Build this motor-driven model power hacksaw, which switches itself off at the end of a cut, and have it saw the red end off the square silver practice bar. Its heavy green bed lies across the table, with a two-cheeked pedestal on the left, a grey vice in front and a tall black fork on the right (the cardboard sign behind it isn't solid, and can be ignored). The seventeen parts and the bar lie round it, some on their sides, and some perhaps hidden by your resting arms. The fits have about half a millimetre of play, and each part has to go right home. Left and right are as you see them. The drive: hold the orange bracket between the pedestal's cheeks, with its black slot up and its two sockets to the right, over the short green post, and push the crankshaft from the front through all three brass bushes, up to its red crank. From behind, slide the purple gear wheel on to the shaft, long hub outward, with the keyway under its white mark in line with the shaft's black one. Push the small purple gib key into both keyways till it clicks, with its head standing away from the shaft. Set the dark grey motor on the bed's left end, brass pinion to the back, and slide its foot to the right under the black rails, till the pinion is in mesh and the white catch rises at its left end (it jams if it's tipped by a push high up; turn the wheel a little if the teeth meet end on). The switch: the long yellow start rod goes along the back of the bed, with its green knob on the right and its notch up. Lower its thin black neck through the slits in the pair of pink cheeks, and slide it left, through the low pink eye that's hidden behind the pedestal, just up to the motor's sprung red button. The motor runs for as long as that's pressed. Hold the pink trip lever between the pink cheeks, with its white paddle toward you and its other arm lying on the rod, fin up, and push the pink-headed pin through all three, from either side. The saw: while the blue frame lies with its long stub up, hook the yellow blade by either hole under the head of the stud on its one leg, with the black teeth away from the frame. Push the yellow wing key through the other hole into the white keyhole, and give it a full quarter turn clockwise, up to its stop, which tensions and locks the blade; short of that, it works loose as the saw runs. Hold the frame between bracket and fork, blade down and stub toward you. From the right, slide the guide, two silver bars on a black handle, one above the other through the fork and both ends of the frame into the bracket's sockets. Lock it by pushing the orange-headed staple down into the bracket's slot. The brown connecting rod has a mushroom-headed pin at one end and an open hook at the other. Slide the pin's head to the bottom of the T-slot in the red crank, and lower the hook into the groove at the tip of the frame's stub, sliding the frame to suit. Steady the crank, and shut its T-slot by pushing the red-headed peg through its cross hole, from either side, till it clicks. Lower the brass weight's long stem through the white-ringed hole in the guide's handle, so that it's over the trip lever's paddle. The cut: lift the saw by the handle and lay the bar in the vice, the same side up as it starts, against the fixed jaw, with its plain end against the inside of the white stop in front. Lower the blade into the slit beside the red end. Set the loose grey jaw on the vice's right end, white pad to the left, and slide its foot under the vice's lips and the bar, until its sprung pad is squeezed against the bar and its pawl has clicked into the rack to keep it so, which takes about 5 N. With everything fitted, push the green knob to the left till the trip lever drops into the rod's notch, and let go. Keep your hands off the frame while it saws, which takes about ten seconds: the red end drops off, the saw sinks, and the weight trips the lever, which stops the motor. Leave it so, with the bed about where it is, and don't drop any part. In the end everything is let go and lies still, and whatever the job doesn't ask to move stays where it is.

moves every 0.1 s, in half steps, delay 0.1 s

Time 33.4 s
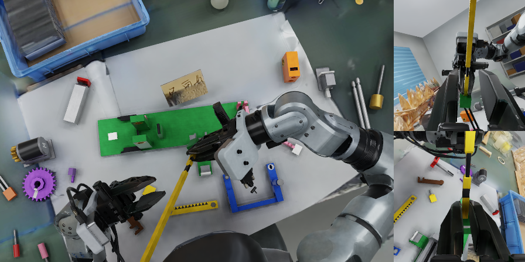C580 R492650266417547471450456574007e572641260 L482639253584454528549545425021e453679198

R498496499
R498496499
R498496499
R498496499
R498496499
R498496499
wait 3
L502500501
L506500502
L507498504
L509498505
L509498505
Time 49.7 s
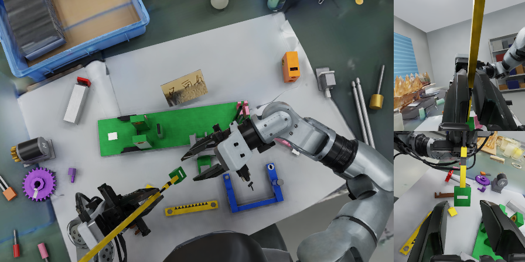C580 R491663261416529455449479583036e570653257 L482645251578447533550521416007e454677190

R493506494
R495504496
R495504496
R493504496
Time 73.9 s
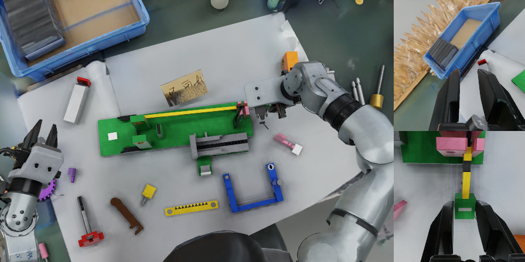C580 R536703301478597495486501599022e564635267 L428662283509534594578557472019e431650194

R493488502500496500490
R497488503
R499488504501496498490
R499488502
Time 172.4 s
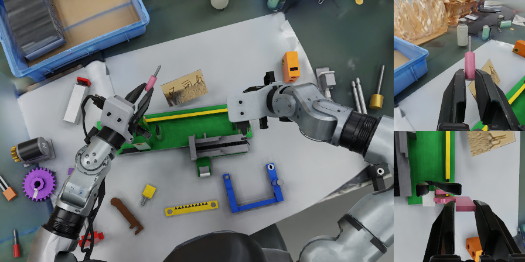C580 R520683299462589526486467593019e569621262 L473670303552520583584504447011e435657220

L534498504498520506490
L536500504498520508490
L526498503501514504490
L526498503500514506490
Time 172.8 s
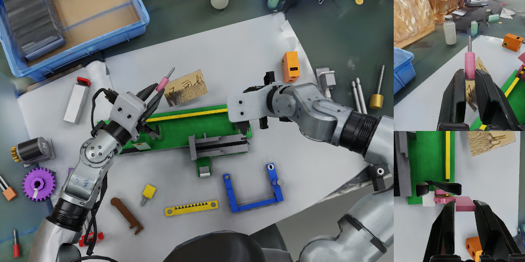C580 R520683299462589526486467593019e569621262 L479672303560524577578507437011e437656224

L529498502498516506490
L535498502498520508490
L533502501496520507490
L534504499496520507490
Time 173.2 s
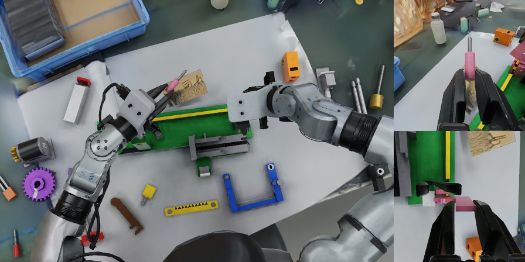C580 R520683299462589526486467593019e569621262 L484674303567529568569509429011e438656227

L534504499496520507490
L534504497497520510490
L530504498498518508490
L530504496496520507490
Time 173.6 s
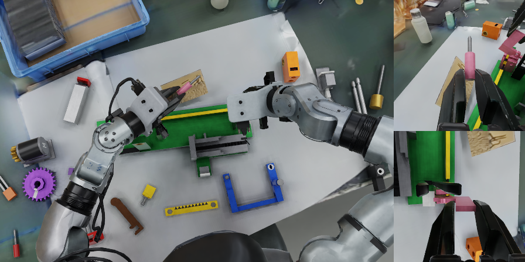C580 R520683299462589526486467593019e569621262 L489676302572534560561510421011e440655231

L530506496495520509490
L530506496495522511490
L526504495495518509490
L524506495495518509490
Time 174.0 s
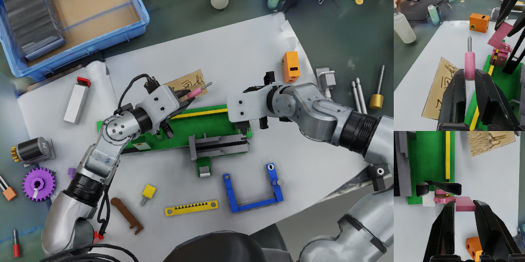C580 R520683299462589526486467593019e569621262 L494679301576541550550510414011e443654234

L525506493493518509490
L527508493493520510490
L522504496495516509490
L521508493495516509490
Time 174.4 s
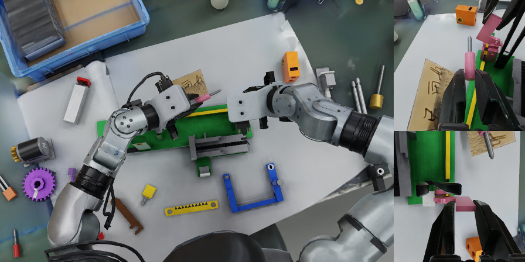C580 R520683299462589526486467593019e569621262 L498682299579548539540508409011e445653238

L521510492493518509490
L524512490493520510490
L518506495495516509490
L514508496495514509490
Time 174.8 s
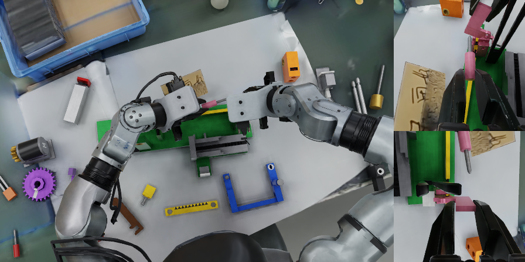C580 R520683299462589526486467593019e569621262 L501686297579555528530506405011e448652241

L514508496496512507490
L514508496496512507490
L511506497496512505490
L511504497498512506490
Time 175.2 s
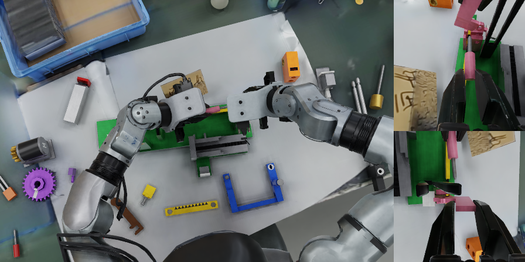C580 R520683299462589526486467593019e569621262 L503690295577560520523502403011e451652243

L509502498499508504490
L508500500501506502490
L510500503501506502490
L510500503
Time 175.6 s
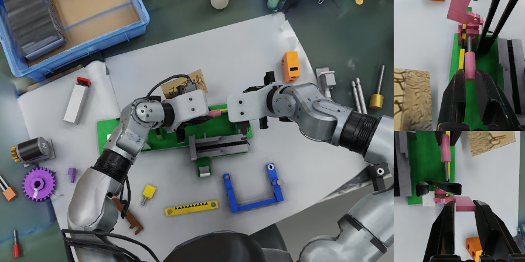C580 R520683299462589526486467593019e569621262 L504693294576563515518501402011e453653244

L507500504
L507496504
L508498502500504500490
L508498502
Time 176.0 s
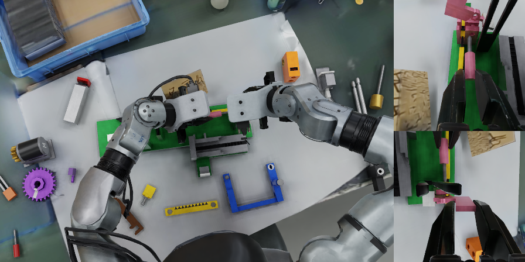C580 R520683299462589526486467593019e569621262 L504694294576564514517501402011e454653244

L506498502
L507496504
L508498502
L508498502500504500490
